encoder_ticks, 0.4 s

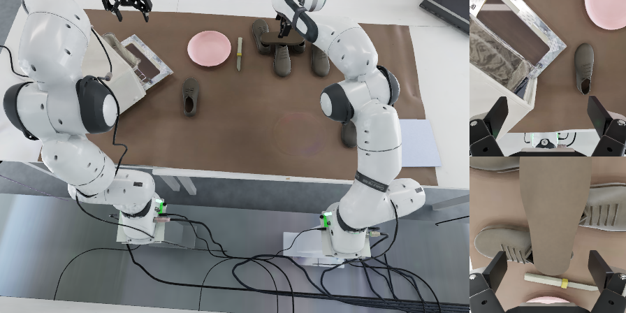R joints 19 49 -1 -51 8 108 100, 751 -110 126, 8 16 -98, -99 -13 -10, 86. L joints -4 2 1 -90 -2 89 1, 555 409 332, -8 -3 -100, 0 -100 3, 88. Camera -180 20 1085, 33 2 -94, 6 -100 0
2266,2602,2035,1469,2138,3277,3188,86,2004,2074,2054,1027,2022,3057,2056,88

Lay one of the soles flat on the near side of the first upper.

2266,2595,2035,1454,2139,3282,3186,87,2004,2074,2054,1027,2022,3057,2056,88
